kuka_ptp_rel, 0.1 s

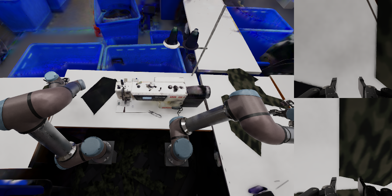R joints 3 -52 69 -105 -65 -72, 282 -992 163, 43 4 -90, 22 97 14, 42. L joints 113 -73 116 -142 -89 52, 450 619 71, 14 7 -99, 45 88 13, 42. Camera -159 -49 1065, 52 0 -86, 2 -100 1

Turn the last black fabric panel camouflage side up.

R: GRIP(41.6)
L: PTP_REL {A1 -1.50, A2 -1.44, A3 1.80, A4 -1.24, A5 -2.30, A6 -1.41}
L: GRIP(41.9)
